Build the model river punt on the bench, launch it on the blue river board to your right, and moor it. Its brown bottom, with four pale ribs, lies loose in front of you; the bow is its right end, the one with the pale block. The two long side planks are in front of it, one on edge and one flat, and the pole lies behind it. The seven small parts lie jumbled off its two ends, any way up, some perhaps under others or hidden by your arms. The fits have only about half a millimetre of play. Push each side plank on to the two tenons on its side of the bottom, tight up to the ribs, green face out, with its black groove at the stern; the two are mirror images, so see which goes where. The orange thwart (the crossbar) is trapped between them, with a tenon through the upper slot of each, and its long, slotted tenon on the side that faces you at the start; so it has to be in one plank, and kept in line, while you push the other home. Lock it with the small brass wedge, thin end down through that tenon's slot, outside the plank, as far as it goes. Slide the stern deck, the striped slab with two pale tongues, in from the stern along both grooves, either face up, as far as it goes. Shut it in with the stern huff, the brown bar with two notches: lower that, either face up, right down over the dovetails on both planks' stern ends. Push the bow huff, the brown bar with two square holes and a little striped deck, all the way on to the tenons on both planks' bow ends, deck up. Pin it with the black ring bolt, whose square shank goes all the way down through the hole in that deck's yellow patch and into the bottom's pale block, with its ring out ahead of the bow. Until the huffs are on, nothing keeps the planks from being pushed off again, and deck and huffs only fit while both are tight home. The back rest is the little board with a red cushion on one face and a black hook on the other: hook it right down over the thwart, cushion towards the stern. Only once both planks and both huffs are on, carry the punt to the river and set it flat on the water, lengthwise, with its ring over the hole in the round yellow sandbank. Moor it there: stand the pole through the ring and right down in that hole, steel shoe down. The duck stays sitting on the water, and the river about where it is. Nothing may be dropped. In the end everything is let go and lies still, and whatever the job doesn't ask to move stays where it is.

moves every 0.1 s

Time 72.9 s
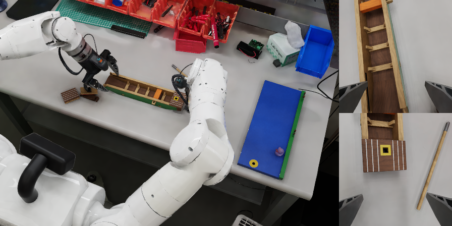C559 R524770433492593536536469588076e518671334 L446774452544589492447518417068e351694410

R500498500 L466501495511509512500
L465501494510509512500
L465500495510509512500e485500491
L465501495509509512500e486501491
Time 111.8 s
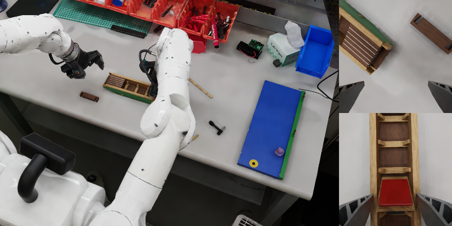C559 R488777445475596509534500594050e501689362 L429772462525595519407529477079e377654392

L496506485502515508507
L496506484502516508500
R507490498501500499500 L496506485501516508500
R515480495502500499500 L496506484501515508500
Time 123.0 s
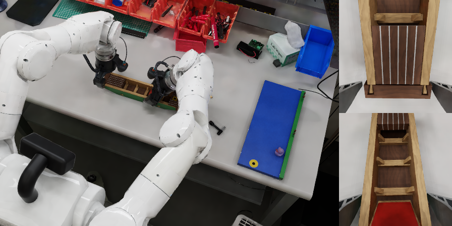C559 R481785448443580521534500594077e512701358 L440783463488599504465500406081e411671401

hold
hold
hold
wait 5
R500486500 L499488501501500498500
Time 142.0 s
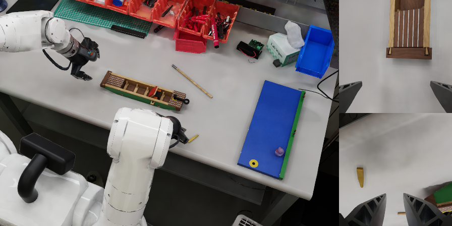C559 R512778409538581545426497568020e487650333 L430770467530593520470529409081e375656394

R505503479496509503500
R502501489498505501500
R502501492498505501500
R502501490498505501500
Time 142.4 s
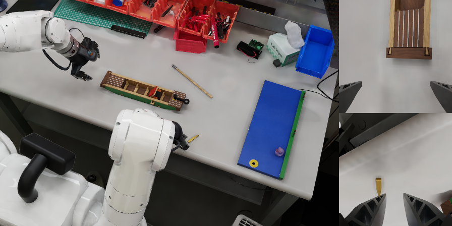C559 R514779402540584536434498575020e488650332 L430770467530593520470529409081e375656394

R502501491498505501500
R502501492498504501500
R501500494498503501500
R502500494499504501500
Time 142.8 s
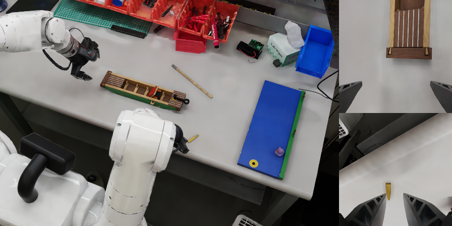C559 R515780398540586531439500579020e489650331 L430770467530593520470529409081e375656394

R502500494499504501500
R502500493499503501500
R501500496
hold
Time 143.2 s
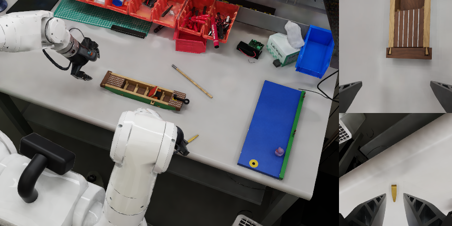C559 R515780396540587529441500581020e489650331 L430770467530593520470529409081e375656394

hold
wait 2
R504506502
R507512505
R506512505
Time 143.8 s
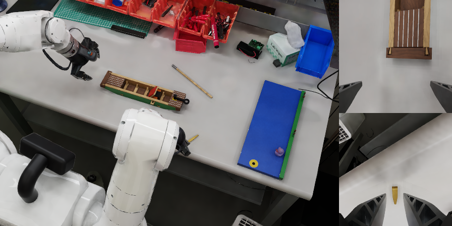C559 R517782397541587529442500581020e490651333 L430770467530593520470529409081e375656394

R504511504
R504509504
R503508503
R503507503
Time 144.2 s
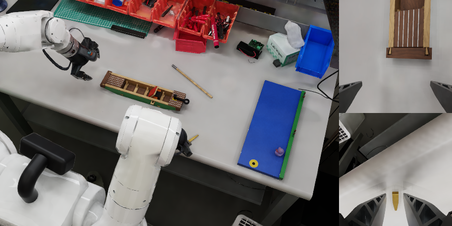C559 R518786398540587529442500581020e491653336 L430770467530593520470529409081e375656394

R503507503
R503506503
R502506503
R501504502
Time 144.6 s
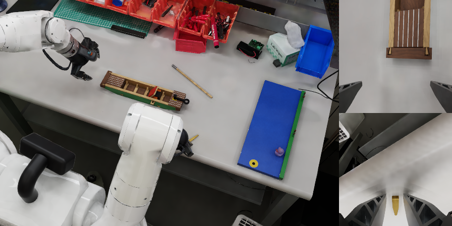C559 R519788399540587529442500581020e492655338 L430770467530593520470529409081e375656394

R501502501
hold
hold
R499500502500499501481
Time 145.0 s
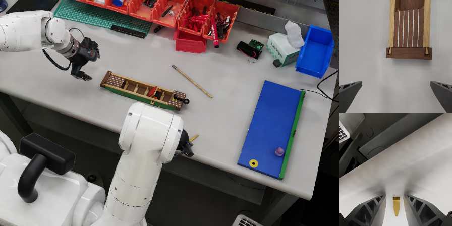C559 R519789399540587529441500581014e492655338 L430770467530593520470529409081e375656394

R499500502500499501481
R500500501500500500492
R500500501500500500494
R500500500500500500494
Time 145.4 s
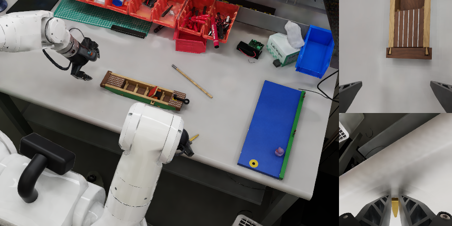C559 R519789399540587529441500581007e492655338 L430770467530593520470529409081e375656394

R499500500500500500494
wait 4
R500493500
R500486500
R496481505502502506494
R492480510505504511494
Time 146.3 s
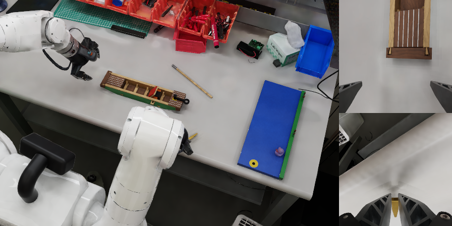C559 R518784400536589529442497582007e493653334 L430770467530593520470529409081e375656394

R492481515507506514494
R490486516507506516494
R490488516506507517494
R490490515506507518494
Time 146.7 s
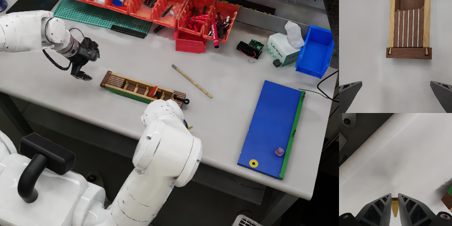C559 R513779404520592533451480585007e500652326 L430770467530593520470529409081e375656394

R491490515505507518494
R491491514504507517494
R490492515503507517494
R489493514503507518494
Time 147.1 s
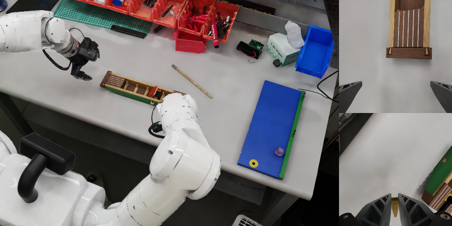C559 R508776410500593537465465587007e509655321 L430770467530593520470529409081e375656394

R489493515502507518494
R490494514501507518494
R490493515501506518494
R490494514500506518494
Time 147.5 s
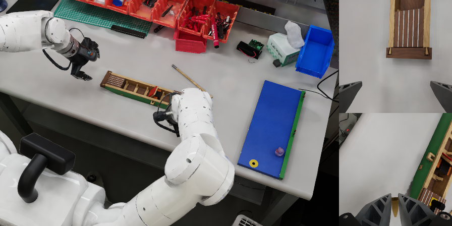C559 R503773416478589540486457589007e517661321 L430770467530593520470529409081e375656394

R490494514499506518494
R489494514499506518494
R490494514498506517494
R489495513497506518494
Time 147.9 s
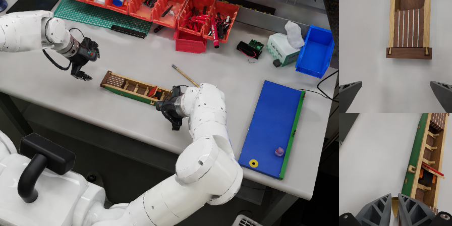C559 R498770421459582540504458591007e522668323 L430770467530593520470529409081e375656394

R489495514497505518494
R490495513496505518494
R490495514496504517494
R490496514496504517494
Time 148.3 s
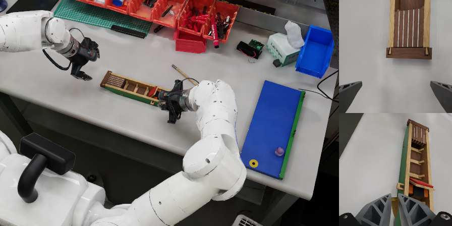C559 R493767426442571539520466592008e525676328 L430770467530593520470529409081e375656394

R490497514495504518494
R490497513494503518494
R490499513493503517493
R490500512494502515493
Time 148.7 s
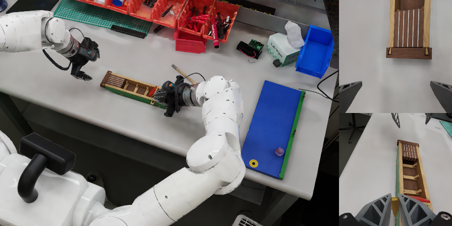C559 R488764431427558536530481593008e527685334 L430770467530593520470529409081e375656394

R494502509496501510493
R497506506497501506493
R497507505498501504493
R497508504498500504493
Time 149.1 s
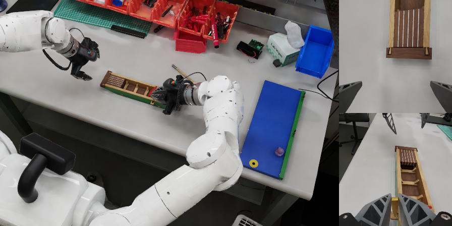C559 R486766434422553534533487594008e527691338 L430770467530593520470529409081e375656394

R498508504498500504493
R498508504498501504493
R498507503498501504493
R499505502
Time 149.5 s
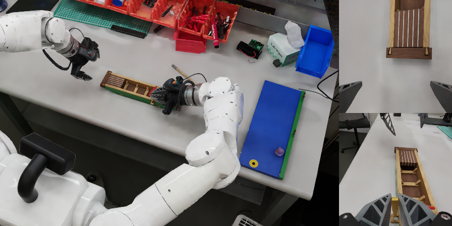C559 R485768435420549534534491594008e527695341 L430770467530593520470529409081e375656394

R500503502
hold
hold
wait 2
R500501499502499504493
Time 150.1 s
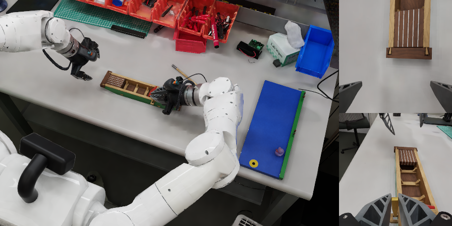C559 R485769435419548534534491594008e527697342 L430770467530593520470529409081e375656394

R500502498503497508493
R501505498501499505493
R502505501
R500502501
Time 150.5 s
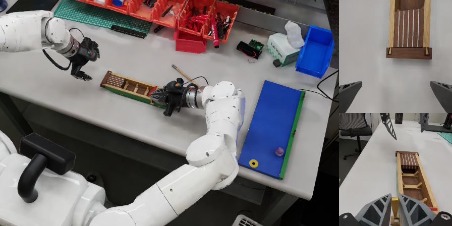C559 R485769435416543533533492594008e527701342 L430770467530593520470529409081e375656394

R501502500
R500502500
R500502500
R500503500
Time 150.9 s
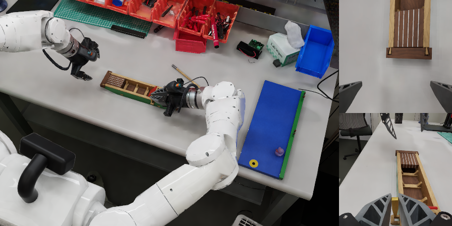C559 R485770435416543533533492594008e527701342 L430770467530593520470529409081e375656394

R501503500
R501504500
R501504500
R500503501
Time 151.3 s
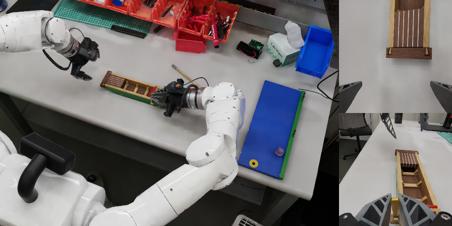C559 R485771435416542533533491594008e527702343 L430770467530593520470529409081e375656394

R500503501
R500503500
R500503499
R500503499
R500503499
R500503499
R500503499
R500503499
R500503499
R500503499
R500503499
R500503499
R500503499
R500503499
R500500499
R500498499
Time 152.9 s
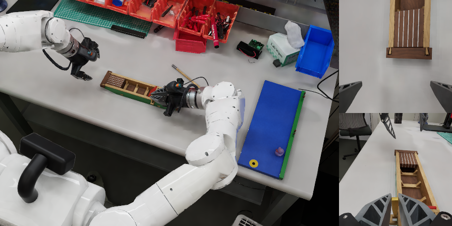C559 R485771436416543533533492594008e527702343 L430770467530593520470529409081e375656394

R500496499
R500494500
R501494501
R501495501
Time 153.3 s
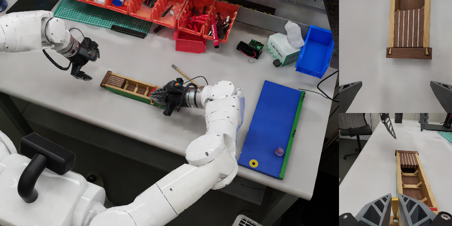C559 R485770435416543533533492594008e527701343 L430770467530593520470529409081e375656394

R501496500
R501497501
R501497501
R500498501
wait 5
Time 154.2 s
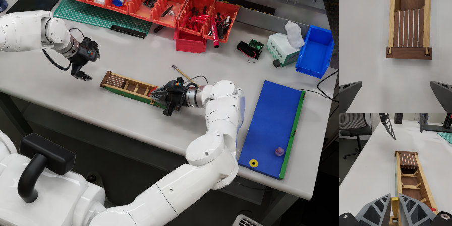C559 R485769436416543533533492594008e527701343 L430770467530593520470529409081e375656394

R501500499500500499493
R501501498498501496493
R502502498498501497493
R501501498
